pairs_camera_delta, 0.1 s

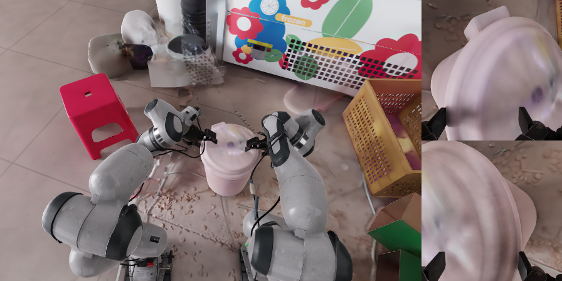R 193 55 1098, -49 38 78, 86 30 40, 89. L -9 18 1111, 58 40 70, 81 -20 -55, 89. Camera 1274, 2 -54 -84

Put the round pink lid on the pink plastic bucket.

R: position x=-26 y=-19 z=-1 rotation rx=-1.2 ry=-3.2 rz=-0.2 grip=-1 | L: position x=+21 y=+9 z=-5 rotation rx=-3.3 ry=+1.7 rz=+0.1 grip=-1
